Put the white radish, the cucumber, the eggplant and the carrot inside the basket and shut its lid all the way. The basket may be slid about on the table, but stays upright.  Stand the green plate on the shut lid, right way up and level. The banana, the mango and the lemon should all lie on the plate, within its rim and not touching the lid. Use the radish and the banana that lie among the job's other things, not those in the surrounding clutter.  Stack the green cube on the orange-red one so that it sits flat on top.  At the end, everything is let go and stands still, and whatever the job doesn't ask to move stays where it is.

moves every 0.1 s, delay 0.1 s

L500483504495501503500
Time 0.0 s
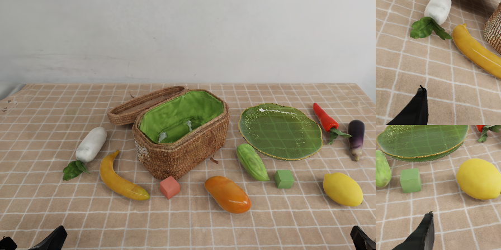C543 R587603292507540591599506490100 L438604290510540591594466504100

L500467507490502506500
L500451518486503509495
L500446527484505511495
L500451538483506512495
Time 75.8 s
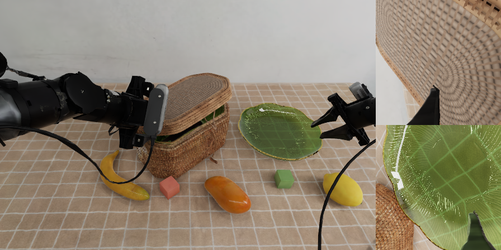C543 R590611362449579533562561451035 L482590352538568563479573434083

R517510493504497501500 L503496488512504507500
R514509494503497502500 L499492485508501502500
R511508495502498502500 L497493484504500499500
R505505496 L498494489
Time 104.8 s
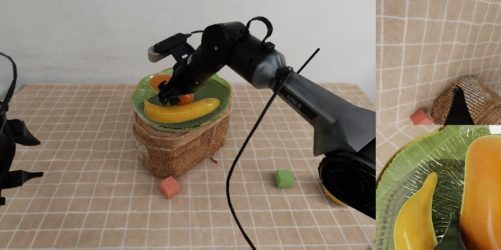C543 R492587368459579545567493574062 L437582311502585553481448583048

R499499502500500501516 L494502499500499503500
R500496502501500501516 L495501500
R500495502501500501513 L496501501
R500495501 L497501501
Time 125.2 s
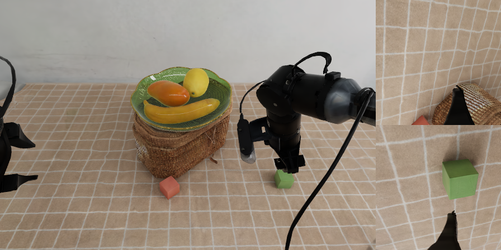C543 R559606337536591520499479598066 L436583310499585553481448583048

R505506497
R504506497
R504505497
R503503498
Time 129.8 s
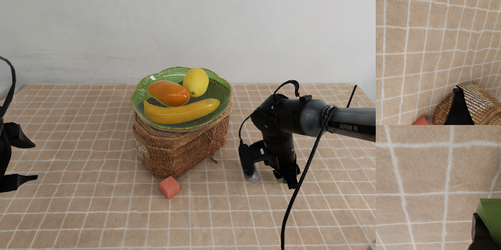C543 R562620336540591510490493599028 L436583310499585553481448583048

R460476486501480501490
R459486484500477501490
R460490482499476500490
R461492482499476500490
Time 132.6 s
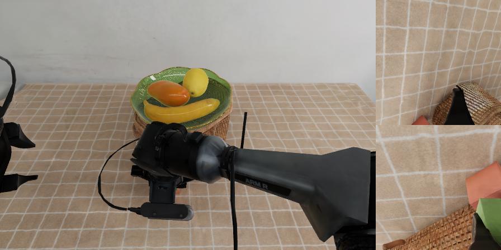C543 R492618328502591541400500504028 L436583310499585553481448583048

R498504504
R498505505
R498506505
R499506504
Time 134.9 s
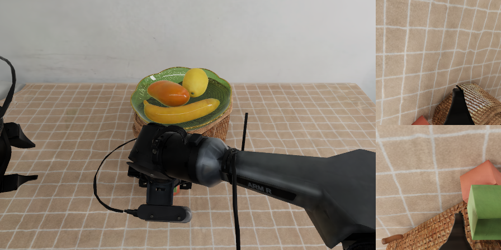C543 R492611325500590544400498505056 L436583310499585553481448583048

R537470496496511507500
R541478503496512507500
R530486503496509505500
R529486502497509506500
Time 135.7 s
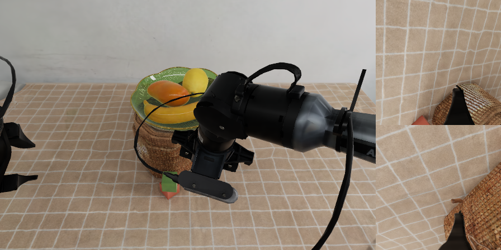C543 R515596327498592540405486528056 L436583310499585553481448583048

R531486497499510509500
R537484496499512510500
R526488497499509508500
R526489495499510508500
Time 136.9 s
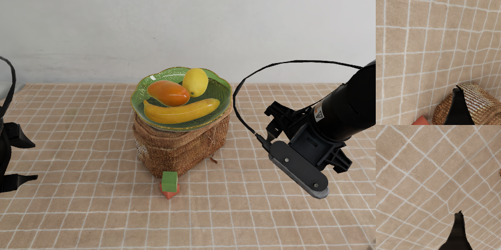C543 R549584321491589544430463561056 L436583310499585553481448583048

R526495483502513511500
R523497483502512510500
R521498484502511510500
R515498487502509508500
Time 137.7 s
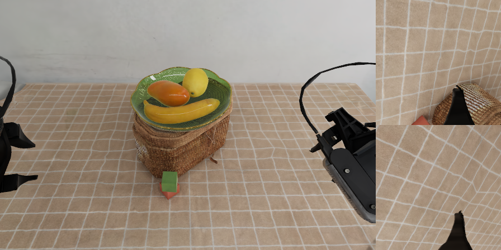C543 R563582313488586550451451572056 L436583310499585553481448583048

R505500493502505505500
R505500493502504505500
R504501493502504505500
R503501494501504505500
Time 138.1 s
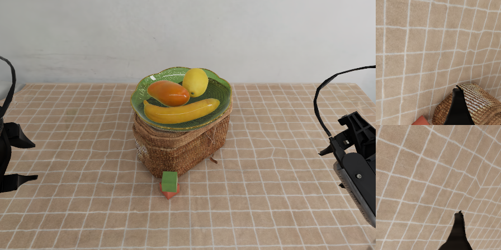C543 R565582311488585552456449574056 L436583310499585553481448583048

R501500496501502503500
R499500498
R498500499
R498501499
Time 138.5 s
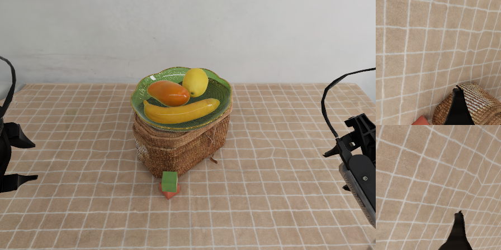C543 R566582311488584552457448574056 L436583310499585553481448583048

R498501499
R498501499
R498500499
hold
hold
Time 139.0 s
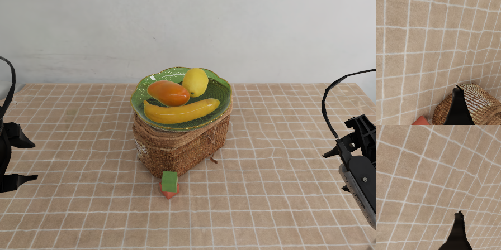C543 R565582310487584553458447574056 L436583310499585553481448583048

hold
hold
hold
hold
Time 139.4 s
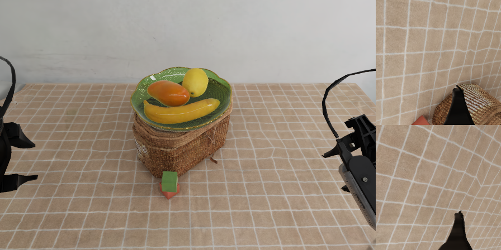C543 R565582310487584553458447574056 L436583310499585553481448583048

hold
hold
hold
hold
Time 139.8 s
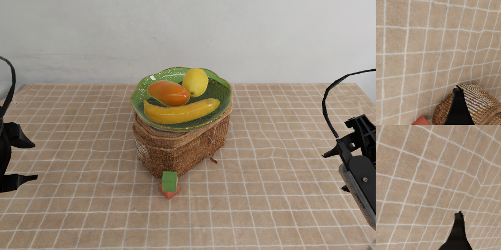C543 R565582310487584553459447574056 L436583310499585553481448583048

hold
hold
hold
hold
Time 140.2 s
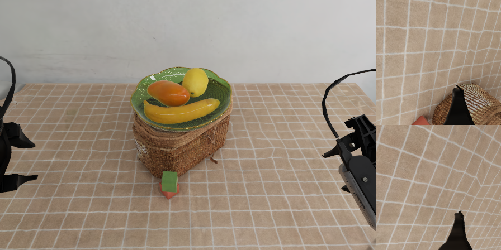C543 R565582310487584553459447574056 L436583310499585553481448583048

hold
hold
hold
hold
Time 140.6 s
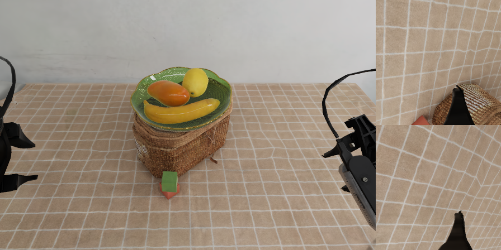C543 R565582310487584553459447574056 L436583310499585553481448583048

done
